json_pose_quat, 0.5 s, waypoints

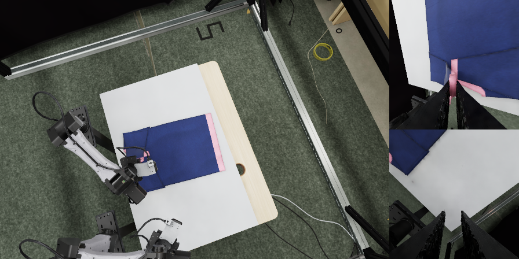R 234 -310 128, 10 23 -97, 71 -70 -9, 31. L 213 1 96, 29 41 -86, -9 -89 -45, 11. Camera 383 -209 1218, 8 23 -97, 94 -33 0
{"right": {"position": [0.234, -0.310, 0.128], "rotation": [0.088, -0.917, -0.378, -0.090], "gripper": 0.031}, "left": {"position": [0.213, 0.001, 0.096], "rotation": [0.223, -0.962, 0.077, -0.134], "gripper": 0.011}}

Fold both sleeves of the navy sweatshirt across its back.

{"right": {"position": [0.230, -0.301, 0.130], "rotation": [0.116, -0.914, -0.378, -0.097], "gripper": 0.030}, "left": {"position": [0.223, -0.020, 0.078], "rotation": [0.207, -0.960, 0.073, -0.172], "gripper": 0.000}}
